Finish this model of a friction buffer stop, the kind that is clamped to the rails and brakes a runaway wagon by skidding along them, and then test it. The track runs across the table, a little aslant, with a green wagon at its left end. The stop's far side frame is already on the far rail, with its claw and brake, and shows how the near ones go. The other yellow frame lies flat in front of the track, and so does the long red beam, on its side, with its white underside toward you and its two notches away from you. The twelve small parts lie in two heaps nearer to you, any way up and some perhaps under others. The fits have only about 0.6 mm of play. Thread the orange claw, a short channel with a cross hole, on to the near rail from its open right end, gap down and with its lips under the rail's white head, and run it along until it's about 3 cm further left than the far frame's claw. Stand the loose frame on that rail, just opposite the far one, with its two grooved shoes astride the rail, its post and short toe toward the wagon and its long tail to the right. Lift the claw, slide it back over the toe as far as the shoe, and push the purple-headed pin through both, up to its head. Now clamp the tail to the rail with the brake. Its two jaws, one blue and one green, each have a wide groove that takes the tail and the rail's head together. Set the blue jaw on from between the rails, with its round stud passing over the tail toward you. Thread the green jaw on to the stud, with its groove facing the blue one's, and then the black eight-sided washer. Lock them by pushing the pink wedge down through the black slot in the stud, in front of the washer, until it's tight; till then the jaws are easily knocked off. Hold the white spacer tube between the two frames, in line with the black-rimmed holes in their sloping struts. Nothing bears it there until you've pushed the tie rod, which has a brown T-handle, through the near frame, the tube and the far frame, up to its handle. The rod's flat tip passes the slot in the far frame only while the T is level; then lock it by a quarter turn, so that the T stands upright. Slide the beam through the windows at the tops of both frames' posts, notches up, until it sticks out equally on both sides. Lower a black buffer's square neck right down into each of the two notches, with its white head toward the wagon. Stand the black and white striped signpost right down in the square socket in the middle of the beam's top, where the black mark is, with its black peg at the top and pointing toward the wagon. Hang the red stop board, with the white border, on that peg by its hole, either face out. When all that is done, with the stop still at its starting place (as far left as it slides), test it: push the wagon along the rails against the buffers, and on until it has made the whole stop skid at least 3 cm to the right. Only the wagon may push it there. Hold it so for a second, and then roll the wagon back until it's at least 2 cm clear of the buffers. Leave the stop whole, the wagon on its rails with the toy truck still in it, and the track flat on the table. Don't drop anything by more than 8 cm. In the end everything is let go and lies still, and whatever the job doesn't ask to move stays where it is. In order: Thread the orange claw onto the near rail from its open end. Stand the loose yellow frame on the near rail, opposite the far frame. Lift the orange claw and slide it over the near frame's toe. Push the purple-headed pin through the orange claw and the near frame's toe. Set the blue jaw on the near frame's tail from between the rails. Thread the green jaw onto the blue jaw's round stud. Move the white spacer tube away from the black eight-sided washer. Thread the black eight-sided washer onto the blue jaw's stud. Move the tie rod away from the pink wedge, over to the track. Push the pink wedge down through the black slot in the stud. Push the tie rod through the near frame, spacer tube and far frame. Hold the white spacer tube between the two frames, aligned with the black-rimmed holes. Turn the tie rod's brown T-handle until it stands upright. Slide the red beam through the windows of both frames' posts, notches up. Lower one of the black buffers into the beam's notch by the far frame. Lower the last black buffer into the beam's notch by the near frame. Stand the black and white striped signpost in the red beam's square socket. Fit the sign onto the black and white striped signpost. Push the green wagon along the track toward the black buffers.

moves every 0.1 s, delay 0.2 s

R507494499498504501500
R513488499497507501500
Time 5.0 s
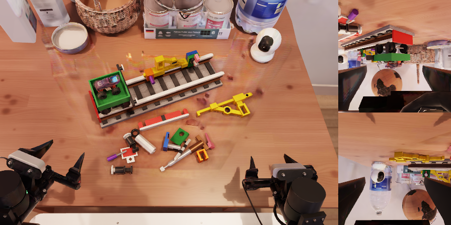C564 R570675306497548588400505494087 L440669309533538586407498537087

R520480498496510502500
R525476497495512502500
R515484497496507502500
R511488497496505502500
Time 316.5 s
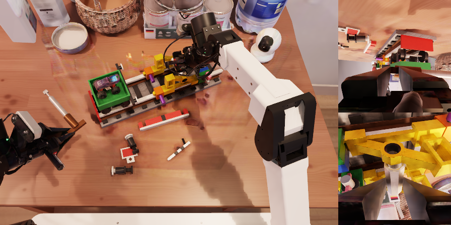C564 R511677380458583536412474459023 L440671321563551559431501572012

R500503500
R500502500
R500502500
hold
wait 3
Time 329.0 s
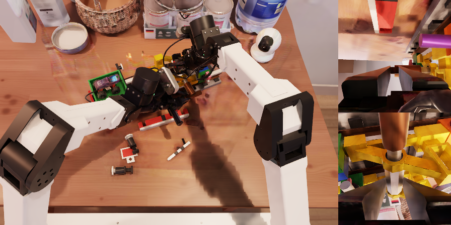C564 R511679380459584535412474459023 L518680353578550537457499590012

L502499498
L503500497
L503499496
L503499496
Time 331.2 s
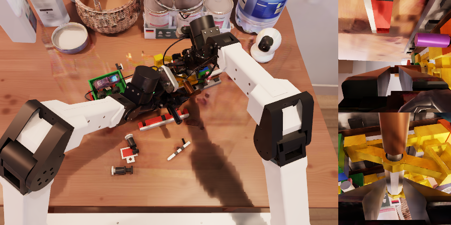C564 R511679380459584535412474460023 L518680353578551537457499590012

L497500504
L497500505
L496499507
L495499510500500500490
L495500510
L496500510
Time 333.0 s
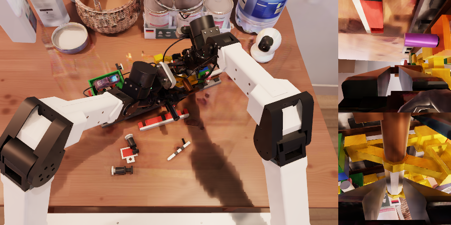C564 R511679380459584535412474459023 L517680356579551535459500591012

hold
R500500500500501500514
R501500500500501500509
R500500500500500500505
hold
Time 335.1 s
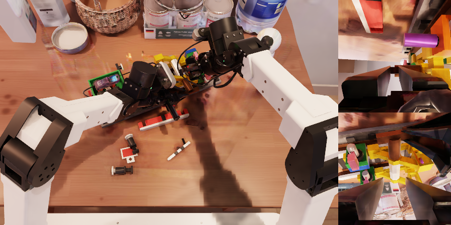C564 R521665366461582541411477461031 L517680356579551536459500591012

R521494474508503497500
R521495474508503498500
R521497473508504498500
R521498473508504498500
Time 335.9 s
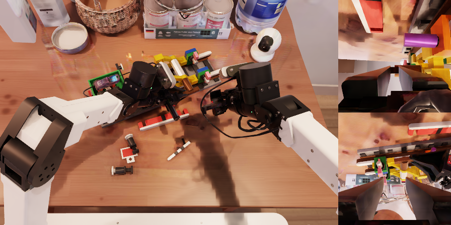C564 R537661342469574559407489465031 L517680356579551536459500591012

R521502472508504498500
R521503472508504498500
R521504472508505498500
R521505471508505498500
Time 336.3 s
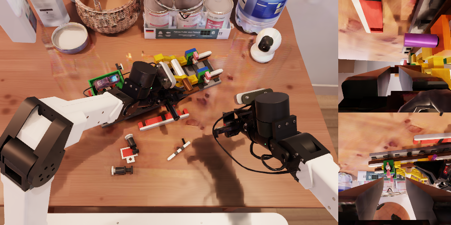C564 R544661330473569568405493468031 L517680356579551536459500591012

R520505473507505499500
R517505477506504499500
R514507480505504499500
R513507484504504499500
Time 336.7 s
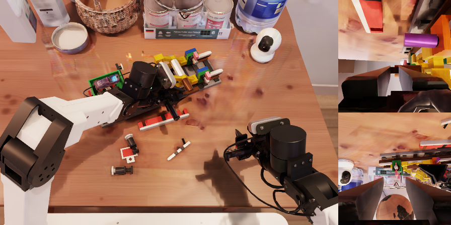C564 R551662319477561576404498473031 L517680356579551536459500591012

R509505489503503499500
R507506492 L500499499498500504490
R506507492 L501499498496500507490
R505506493 L501499497495500508490
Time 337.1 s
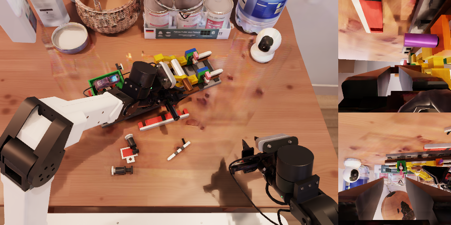C564 R555664313481557580403500476031 L517680356578551536459500591012

R503504496 L501499498495501510490
R501502498 L501498498494501513490
L501498498493501514490
L501499498493501514490
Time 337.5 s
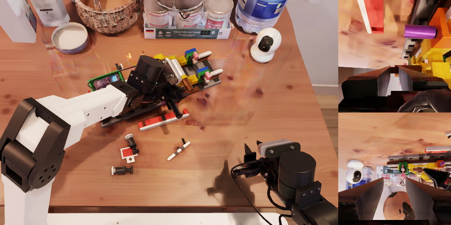C564 R557666311482557580403500478031 L517680356571562533458500591012

L501498498493501513490
L501498498493501513490
L501498498493501513490
L501498497493501513490
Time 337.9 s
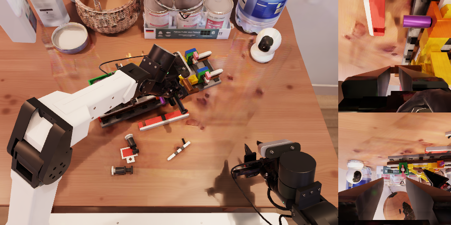C564 R557666311482557580403500478031 L517679356558577527458500591012

L501499497493501513490
L501498497493501514490
L501498497494501512490
L500499497495501510490
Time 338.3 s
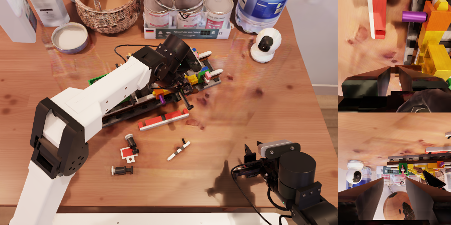C564 R557666311482557580403500477031 L517678356543588520458500591012

L500499497497501506490
L500500497498501503490
L501500498
L501500498
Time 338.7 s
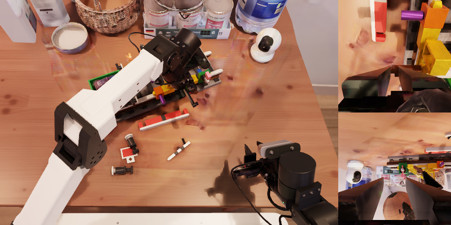C564 R557666311482557580403500477031 L517678356533593516458499591012

L501500498
L501500498
L501500498
L501500498
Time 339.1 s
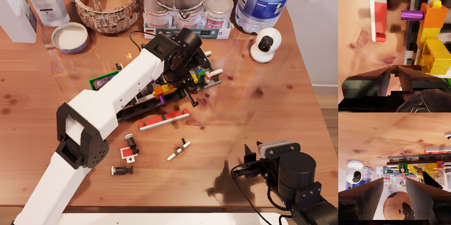C564 R557666311482557580403500477031 L517677356532594515458499591012

L501500498
L501500498
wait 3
L501500498500501499514
L501500498500501499511
L501500498499500499508
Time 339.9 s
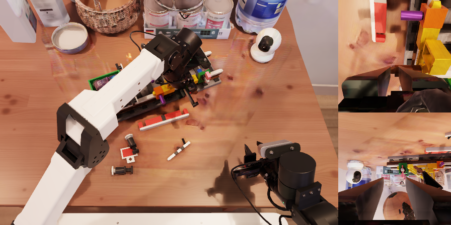C564 R557666311482557580403500477031 L517678356532594516459499591013

L500504494496500500500
L500505494496500500500
L500505496
L499503499501499493500
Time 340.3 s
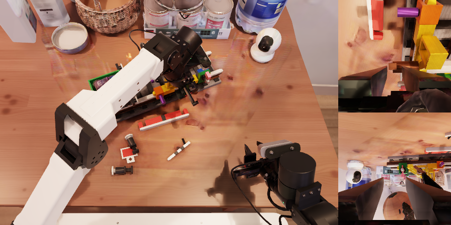C564 R557666311482557580403500477031 L517676356532593517459497591022

L498502502505499487500
L503494508511499482500
L507489509513499479500
L508491507512500479500
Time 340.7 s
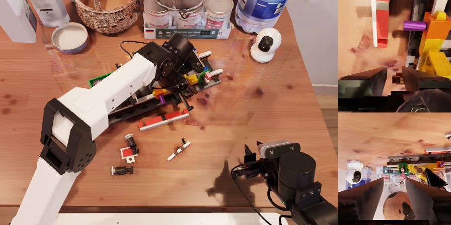C564 R557666311482557580403500477031 L515680355539590518458501591022

L508491506511501479500
L507490506512500479500
L506490506512500479500
L506489505512500479500
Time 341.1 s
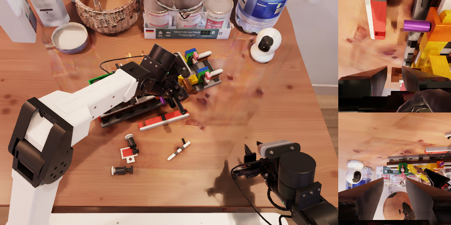C564 R557666311482557580403500477031 L516680355560575527458501591022

L505488505512500479500
L505487505512500479500
L505487504512501479500
L504487504510501481500
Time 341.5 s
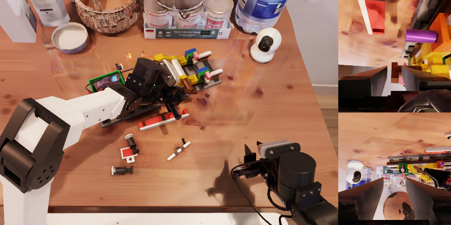C564 R557666311482557580403500477031 L516680355576555535457501590022

L503490503509500483500
L502492502506500490500
L502493502503500495500
L501494502
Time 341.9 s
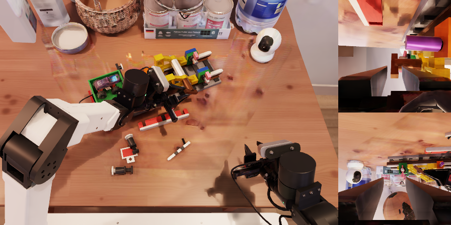C564 R557666311482557580403500477031 L517678356585534540458501591022

L500497502
L500497502
L500497502
L500498501
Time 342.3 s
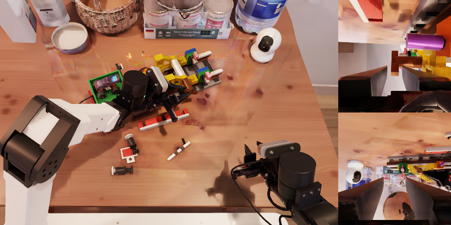C564 R557666311482557580403500477031 L517677356586531540458501591022

L500498501
hold
hold
hold
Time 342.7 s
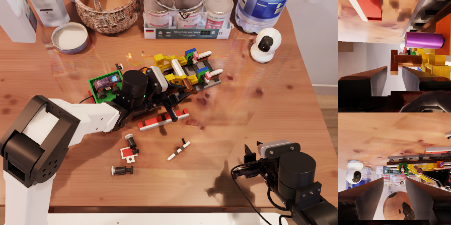C564 R557666311482557580403500477031 L517677356586531540458501591022

hold
L500500500500500500478
L500500500500500500478
L500500501500499500489
L499500501500499501489
L500500501501499501489
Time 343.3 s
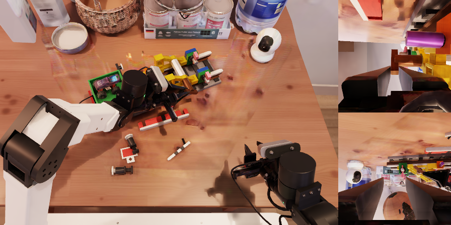C564 R557666311482557580403500477031 L518677356587530540458501591012

L501500499498500505490
L502500498495500510490
L502500499493500514490
L501500500493500516490
L500501499493500516490
L500501499493500516490
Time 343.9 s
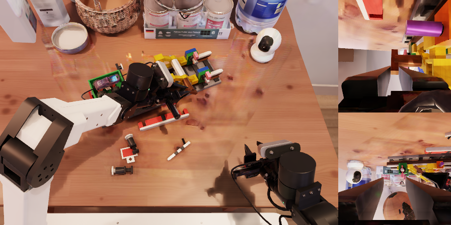C564 R557666311482557580403500477031 L518676356582544537458501591012

L500500499493500516490
L500501499493501515490
L501501498493501515490
L501501498493501515490
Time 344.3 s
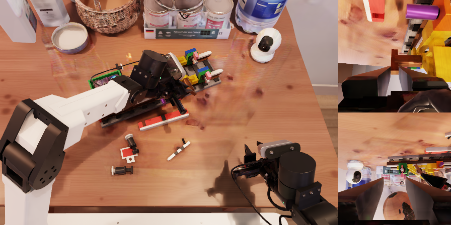C564 R557666311482557580403500477031 L519676357571562533457501590012

L500501498493501516490
L500501498493501516490
L500501498494501516490
L499501498494501515490
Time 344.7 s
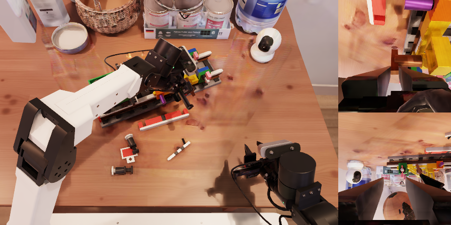C564 R557666311482557580403500477031 L520675357557578527457501590012

L499501498494501513490
L499501497494502512490
L499501497497502508490
L498501497499501503490
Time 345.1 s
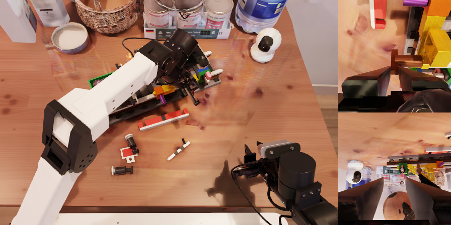C564 R557666311482557580403500477031 L520675357542588520457500590012

L499501497
L499500497
L499500497
L499500497
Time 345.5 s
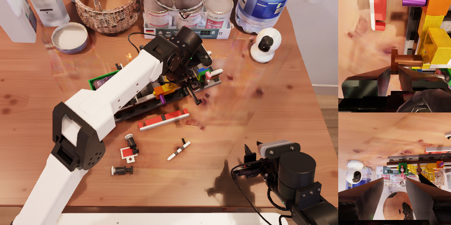C564 R557666311482557580403500477031 L520675357539590519457499590012

L499500498
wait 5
L497500499
L494500500
L496500499
L497500500
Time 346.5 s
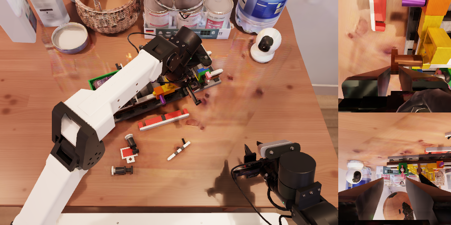C564 R557666311482557580403501477031 L520675357539590519458499591012

hold
hold
R512498497500506500500 L499500500500498500514
R524496494500512500500 L499500500500498499510
R535495492499516500500 L498494499500499499507
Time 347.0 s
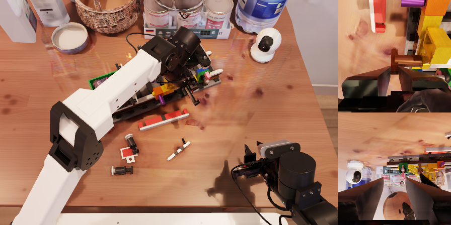C564 R557666311482557580402500478031 L519675357539590519459499591013

R539494492499517500500 L500489500501501498500
R537493492500515500500 L499487498
R535494491500514500500 L497482497
R535493491500514500500 L496480496
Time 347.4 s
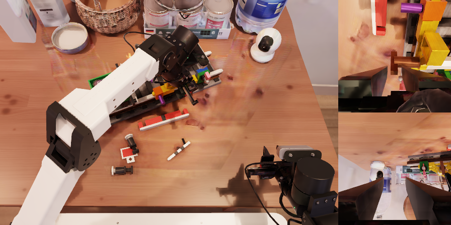C564 R570664308498557582400500498031 L517673356537591519457499590022

R523495494499509500500 L498485497
R514496496500506500500 L491487490498503504500
R513496496500506500500 L483486483496503509500
R510497497500505500500 L477503479494503514518
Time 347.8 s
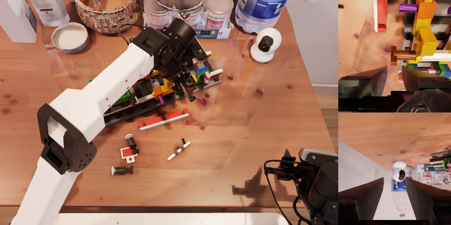C564 R581662305512557581401500514031 L515666355538591519458499591022

R504497499 L477523478493503515518
R500498500 L480527480494503514510
R500498500 L484525484496504511500
R501498500 L485527486496504511500
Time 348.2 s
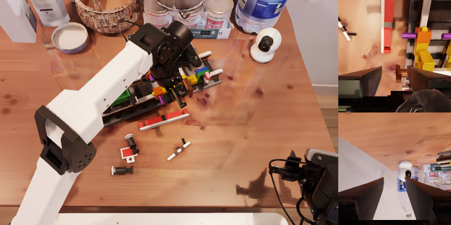C564 R584662304515558580402500519031 L505668347521597511460499592039

R501498500 L486528488497504510500
L491520492498503507500
L496516495499502504500
L498517497499502503500
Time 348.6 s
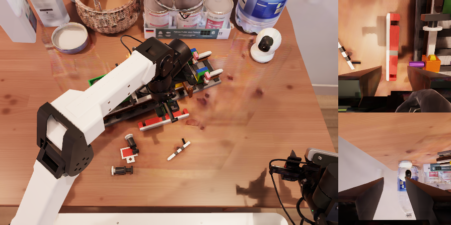C564 R584661304516558580402500519031 L499678342507600504464499593039

L498518497499502504500
L499516498499502503500
L499515498499502502500
L500511499
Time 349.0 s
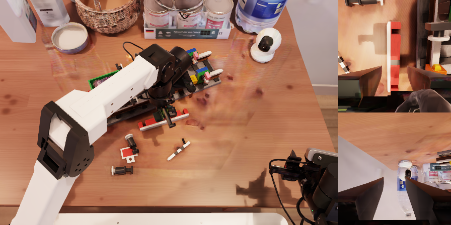C564 R584661304515557580402500519031 L497682340501600503465498594039

L501510500
L502510500
L502511500500501500500
L502510501
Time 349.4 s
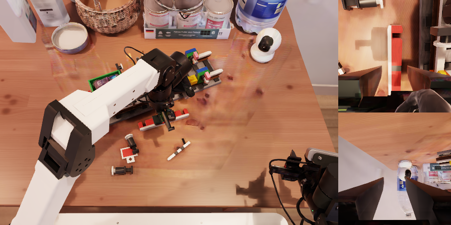C564 R584661304515557580402500519031 L496686340500600502466498594039

L502509500
L501508500
L502506500
L502504500
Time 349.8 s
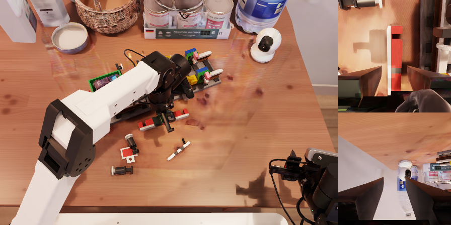C564 R584661304515557580402500519031 L496688340499600502466498594039

L502504500
L502504500
L502504500
L501503499
L501502499
hold
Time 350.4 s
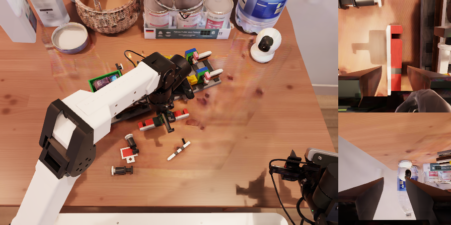C564 R584661304515557580402500519031 L496689340500600502467498594039

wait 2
L499506501
L498511502500499501500
L498513501
L499511501
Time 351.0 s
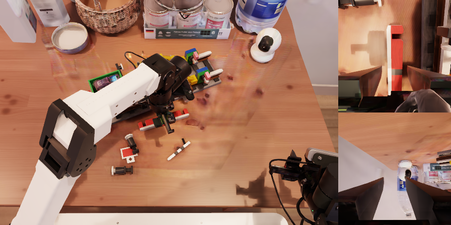C564 R584661304515557580402500519031 L496690340500600502467498594039

L499510502
L499509502
L499506501500499500474
L499502501500499500474
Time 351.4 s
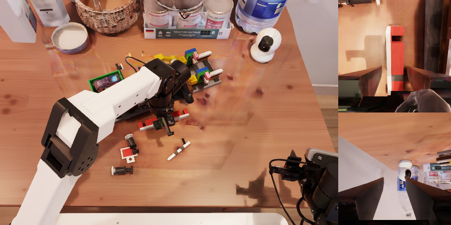C564 R584661304515557580402500519031 L496695340499600502467498594039

L499500501500499500485
L499500500500499500488
L499500500500500500488
L499500500500500500488
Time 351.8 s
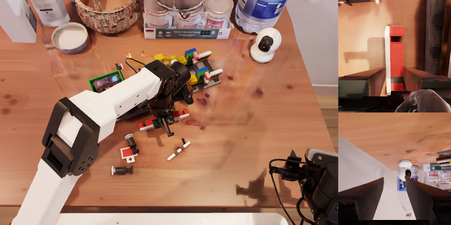C564 R584661304515557580402500519031 L496696340499600502467498594026

L499493500
L499486500
L499478500
L499475500
L499478499
L499483499
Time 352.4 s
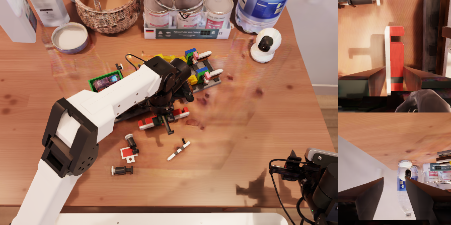C564 R584661304515557580402500519031 L496691340499600501467498594026

L499489499
L499493500
L500495500
L500496500
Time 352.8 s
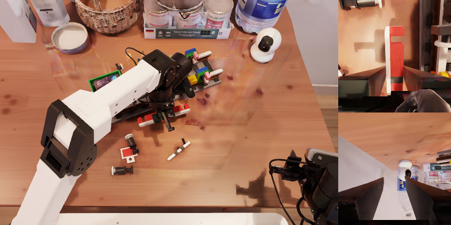C564 R584661304515557580402500519031 L496687340499600501467498594026

L500496500
L500497500
L500497500
L500498500
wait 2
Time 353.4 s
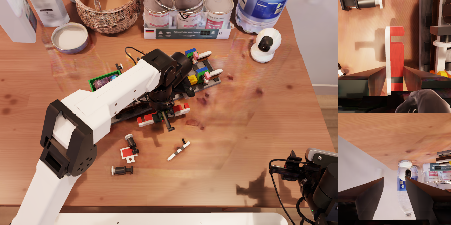C564 R584661304515557580402500519031 L496686340499600501467498594026

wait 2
R494500502498495501500 L500496499503502499490
R488501504496491502500 L500492497506505497490
R479502506494485504500 L500491499511508494490
R474503508493482505500 L499494500514510492490
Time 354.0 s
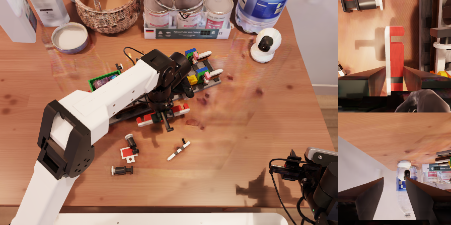C564 R583661304513559580401499516031 L495685339500600503468497595026

R468503509492480505500 L499496501517510492490
R466503509492480505500 L499496502518510492490
R465502510493480505495 L500496502518511492490
R464502510493480506495 L499496502519511492490
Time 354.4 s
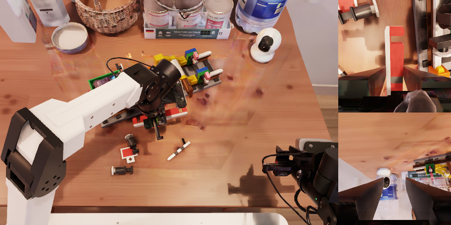C564 R573662308492566574400494495031 L493683337510598518479485596026

R462502511493480506500 L499496501519510493490
R461502512493480506500 L499495501519509493490
R461501512494481507500 L499495501519509494490
R461501511494481507500 L498494501520508494490
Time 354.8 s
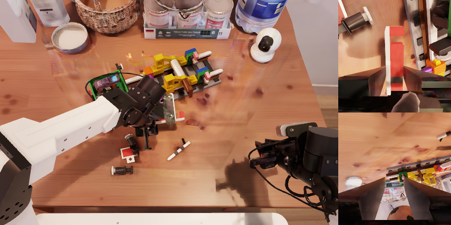C564 R560663312470572562405484472027 L490683335522591535489466594026

R474500507496488505500 L501494503514505495490
R474500506496488505500 L501493503514505495490
R468501508494485506500 L499495500516506495490
R474502506495487505500 L499495501513504497490
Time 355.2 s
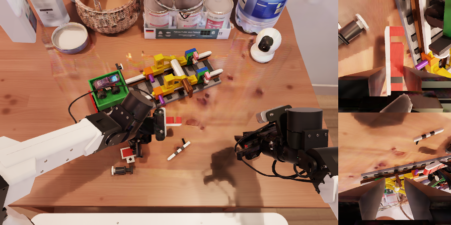C564 R548664317454574549414475456027 L489682333531581549495450586026

R473502506495487506500 L501493503514504496490
R467502507494485507500 L499493501517505495490
R474502504495488506500 L500494501513503496490
R473502504495488506500 L502492503512502496490
